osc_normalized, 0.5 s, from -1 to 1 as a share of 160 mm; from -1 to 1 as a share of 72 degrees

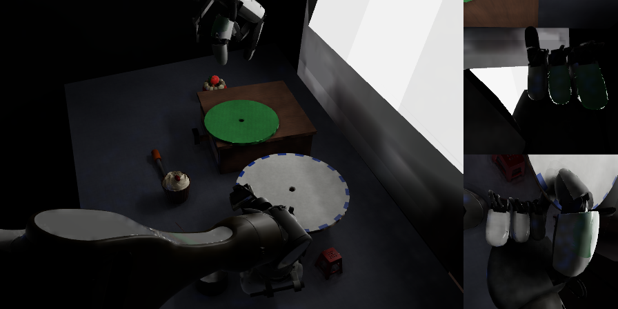R 464 -127 79, 69 71 -17, 19 5 98, 6, tips 30 89 67, 32 57 70, 19 75 5, 35 73 -7, 50 72 -24. L 526 273 178, 12 -62 -77, 86 46 -23, 64, tips 37 -123 67, 38 -35 71, 19 -76 8, 34 -74 -5, 46 -74 -24. Camera 222 -608 667, 25 73 -64, 95 -32 0

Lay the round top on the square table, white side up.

[-0.006, -0.001, -0.006, -0.002, 0.003, 0.001, 0.38, -0.001, 0.045, 0.013, 0.002, -0.035, 0.014, 0.000, 0.000, 0.000, 0.000, 0.000, 0.000, 0.000, 0.000, 0.000, 0.000, 0.000, 0.000, 0.000, 0.000, 0.000, -0.45, 0.000, 0.000, 0.000, 0.000, 0.000, 0.000, 0.000, 0.000, 0.000, 0.000, 0.000, 0.000, 0.000, 0.000, 0.000]
